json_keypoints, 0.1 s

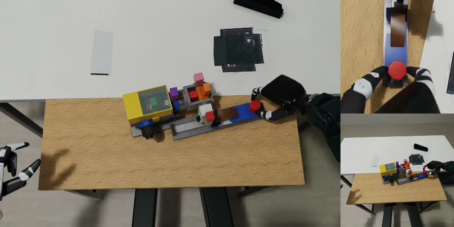R 497 -194 67, -7 49 -87, 96 27 7, 28, tips 8 72 188, 24 120 186, 7 87 132, -14 98 127, -34 112 121. L 324 350 229, 56 -83 0, 70 47 54, 37, tips 10 98 185, 0 140 196, 15 94 146, 37 102 140, 57 114 131. Camera 180 39 1017, 29 0 -96, 1 -100 0
{"right": {"points": [505.3, -252.6, 171.5, 473.6, -200.1, 65.7, 519.4, -187.2, 69.1], "thumb": [8.3, 71.6, 188.1], "index": [23.7, 120.2, 186.1], "middle": [7.1, 87.2, 131.7], "ring": [-14.5, 98.1, 126.9], "little": [-33.8, 112.1, 120.9]}, "left": {"points": [256.4, 449.0, 229.5, 343.6, 363.0, 244.5, 303.8, 336.2, 213.7], "thumb": [10.0, 97.7, 185.2], "index": [0.1, 140.3, 195.8], "middle": [15.2, 94.1, 146.0], "ring": [37.0, 101.9, 139.6], "little": [57.1, 113.6, 131.4]}}

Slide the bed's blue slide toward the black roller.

{"right": {"points": [503.1, -243.3, 171.2, 484.5, -186.5, 66.6, 504.2, -180.9, 68.2], "thumb": [7.8, 71.7, 188.0], "index": [23.7, 120.0, 186.1], "ring": [-14.4, 98.2, 126.8]}, "left": {"points": [256.4, 449.0, 229.4, 345.3, 364.3, 246.0, 302.0, 335.0, 212.4], "thumb": [10.1, 98.0, 185.0], "index": [0.2, 140.0, 195.8]}}
